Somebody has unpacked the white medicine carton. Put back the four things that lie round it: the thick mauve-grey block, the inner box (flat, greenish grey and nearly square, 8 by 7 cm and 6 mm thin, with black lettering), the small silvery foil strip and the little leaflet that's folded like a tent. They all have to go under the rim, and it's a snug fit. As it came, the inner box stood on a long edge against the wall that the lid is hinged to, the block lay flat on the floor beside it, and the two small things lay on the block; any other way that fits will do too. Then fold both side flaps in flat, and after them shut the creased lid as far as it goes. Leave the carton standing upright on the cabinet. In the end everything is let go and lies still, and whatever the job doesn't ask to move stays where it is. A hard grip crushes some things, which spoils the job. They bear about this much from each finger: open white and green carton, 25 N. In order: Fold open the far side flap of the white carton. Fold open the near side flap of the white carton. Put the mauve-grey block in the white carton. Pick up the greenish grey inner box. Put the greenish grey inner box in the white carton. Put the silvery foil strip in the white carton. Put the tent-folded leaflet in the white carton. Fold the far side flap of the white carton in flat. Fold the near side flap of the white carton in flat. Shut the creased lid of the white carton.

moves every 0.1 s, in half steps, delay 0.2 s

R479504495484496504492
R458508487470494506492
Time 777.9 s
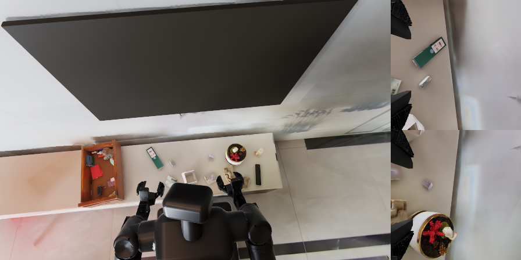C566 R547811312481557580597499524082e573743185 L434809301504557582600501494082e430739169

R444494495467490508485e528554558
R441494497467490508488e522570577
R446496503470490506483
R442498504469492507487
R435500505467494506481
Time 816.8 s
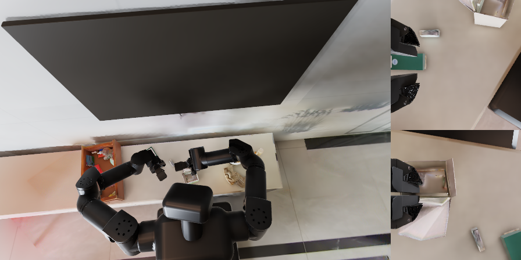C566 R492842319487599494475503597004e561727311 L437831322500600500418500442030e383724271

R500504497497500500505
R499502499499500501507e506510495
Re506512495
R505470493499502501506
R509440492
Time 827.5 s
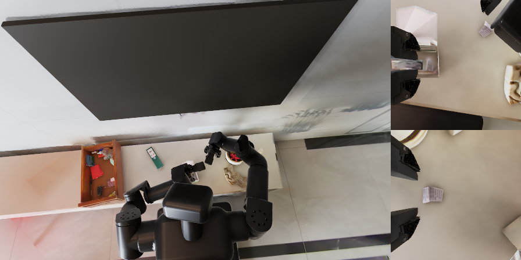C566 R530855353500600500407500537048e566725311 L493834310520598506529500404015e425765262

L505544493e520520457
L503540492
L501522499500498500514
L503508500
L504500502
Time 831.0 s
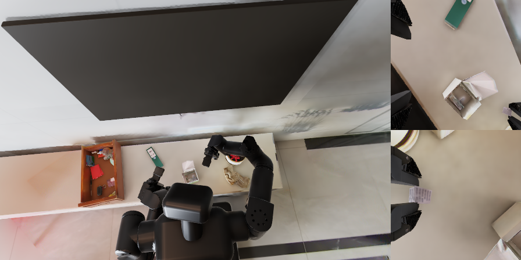C566 R527851348501600500409501542028e573724310 L450822296524593528590490457082e437770208

R492484497 Le514500498
R492484494500504500500 Le514500498
R492484497500506500500
R493488498
R494494500
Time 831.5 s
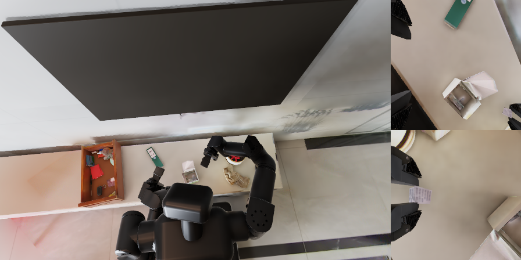C566 R526847346500600500411500547028e575722310 L451822296524593528590490457082e438770208

hold
hold
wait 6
R484474482500516500500
R466450466500532500500
R450436454500536503500
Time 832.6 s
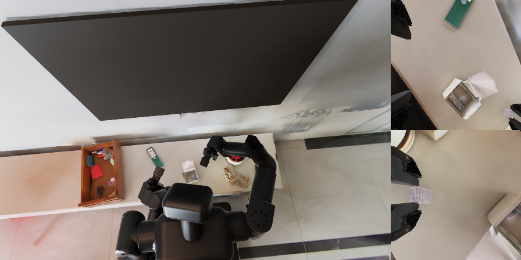C566 R525845346501600500413500550028e576721310 L451822296524593528590490457082e438770208

R448436452500536503500
R450448451499536501500
R446460449500534503500
R461478463500520503500
R458492460499518501500
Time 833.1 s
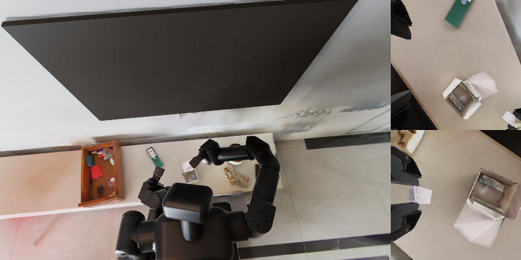C566 R515832336501600500435500576028e578719310 L451822296524593528590490457082e438770208

R454498455500528500500
R454500455500522503500e473542492
R457506455500522503500e472550487
R454512453500530500500
R454510453497522503500
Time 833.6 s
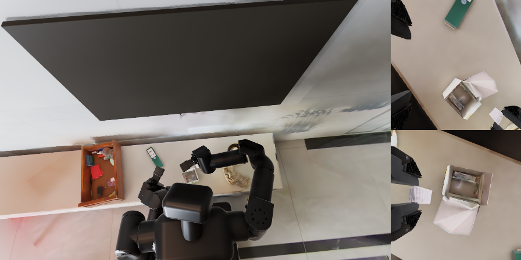C566 R506830326501600501453500588028e572726310 L451822296524593528590490457082e438770208

R457516458499522501500
R457524458500530500500
R458522454497522503500
R472526466499510501500
R476532476
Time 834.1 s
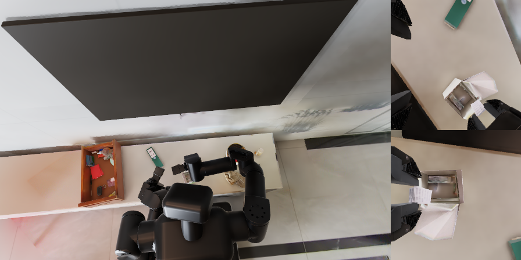C566 R495833316500600500474500597028e562739305 L451822296524593528590490457082e438770208

R478540482
R490546498
R498544504
R500540500
R501524499500500500514
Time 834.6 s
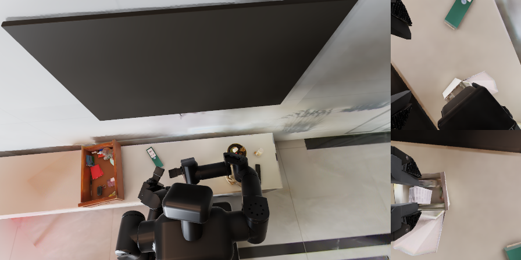C566 R491843312500600500477500597028e556746300 L451822296524593528590490457082e438770208

R501512499
R499504501500500500508
hold
R506462500
R514422501
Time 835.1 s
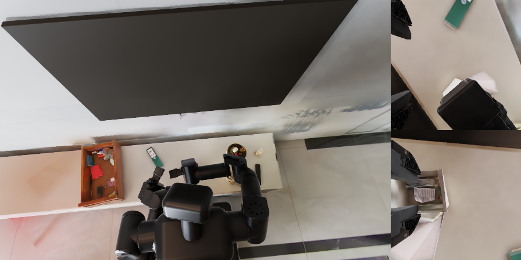C566 R491846312500600500477500597040e557746300 L451822296524593528590490457082e438770208

R532404509
R548408511
R534446507
R507480505
hold
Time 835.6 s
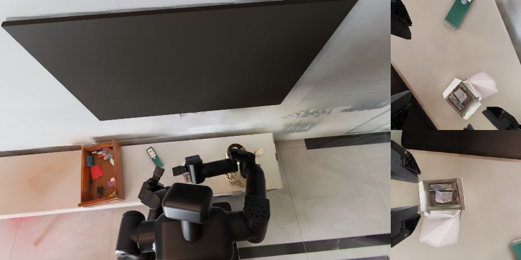C566 R499827314500600500477500597039e564740304 L451822296524593528590490457082e438770208

hold
hold
R472512490494498505486
R444522483490496512486
R447522486490496512489
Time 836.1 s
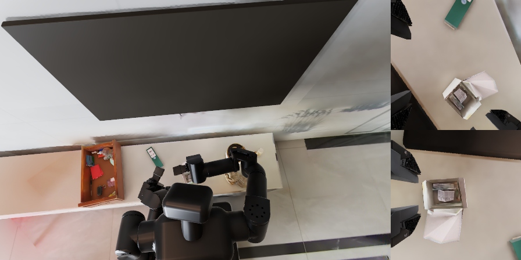C566 R497828313499600499476501597037e564739304 L451822296524593528590490457082e438770208

R451524488490498512483
R441526486488496514486
R448524485490496512489
R448524488491498511483
R441528486489498515486
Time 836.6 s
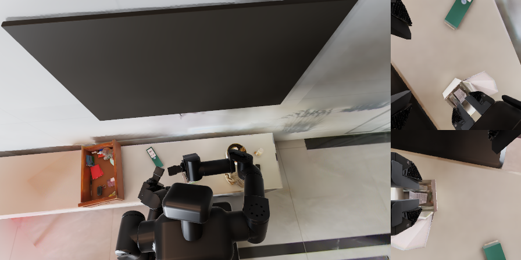C566 R482834309487599489472507596015e560743302 L451822296524593528590490457082e438770208

R448524485490498512492
R478534490496500504500
R486544491
R502532496
R511512501
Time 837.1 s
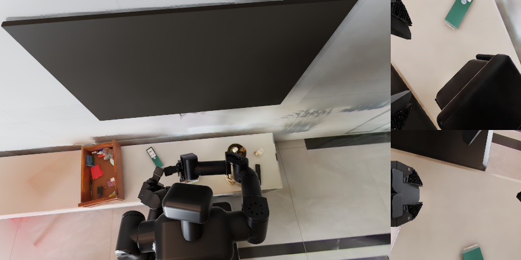C566 R473840307480596483470510595000e556746300 L451822296524593528590490457082e438770208

R517498509
R518496508
R522498510
R526498511
R528504510
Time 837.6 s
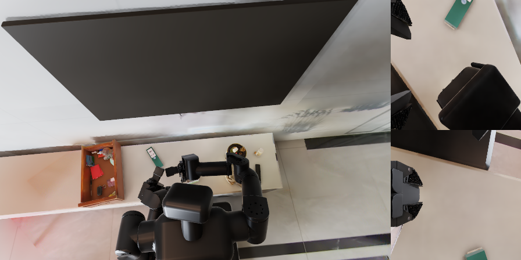C566 R476842307480597483470510595000e558747299 L451822296524593528590490457082e438770208

R527510508
R532518509
R538520512
R546494515
R552466515
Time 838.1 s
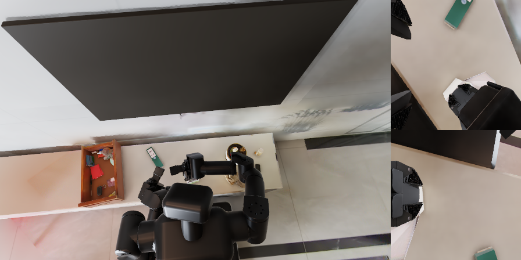C566 R483844310479596483469510595000e565745300 L451822296524593528590490457082e438770208

R556464520
R561478523
R556490520
R557492518
R563492519
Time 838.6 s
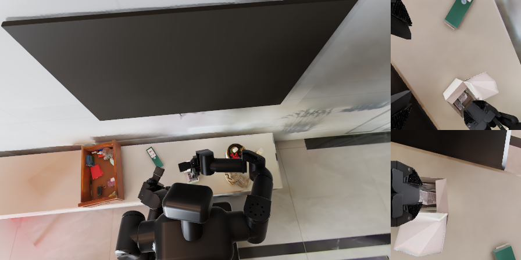C566 R496839314480597483470510595000e576741300 L451822296524593528590490457082e438770208

R564496523
R529510508
R501524499
R493536493
R495536494e488526487
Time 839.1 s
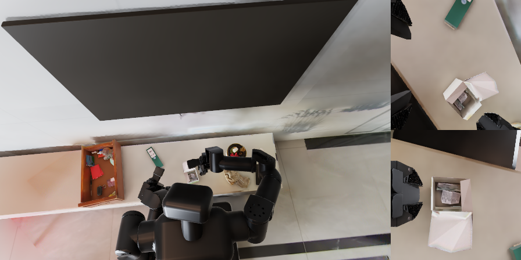C566 R507839317480597483470510595000e585737298 L451822296524593528590490457082e438770208

R490522492e488522490
R482506489
R482498495
R487500498
R476496495
